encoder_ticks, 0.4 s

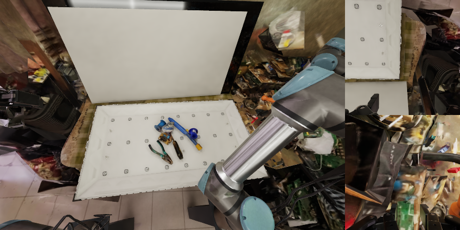R joints 36 -56 65 -99 -90 -57, 536 -810 181, 0 1 -100, -6 100 1, 41. L joints 72 -126 112 -103 -81 -15, 375 368 411, 47 1 -88, 1 100 2, 88. Camera 69 2 751, 55 -14 -82, -15 -99 7
2462,1414,2793,918,1026,1398,41,2866,611,3326,879,1128,1879,88

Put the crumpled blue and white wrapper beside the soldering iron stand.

2461,1402,2746,973,1025,1397,41,2866,611,3326,879,1128,1879,88
